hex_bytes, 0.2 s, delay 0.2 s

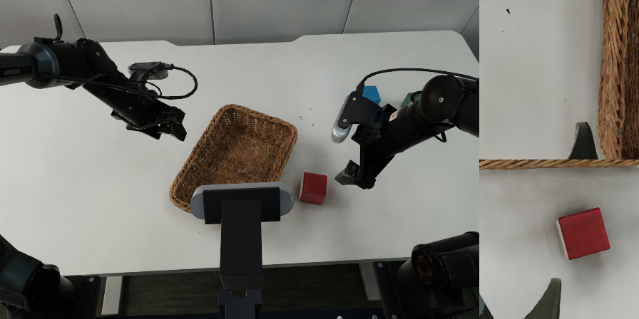R 204 541 351, -30 93 21, 45 -5 89, 88. L -144 566 428, 42 90 9, 86 -36 -36, 58. Camera 708, 0 84 54, 100 0 0

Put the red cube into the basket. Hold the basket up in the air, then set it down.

7FB7E58918747D178C23E7FD8028098008008006FB
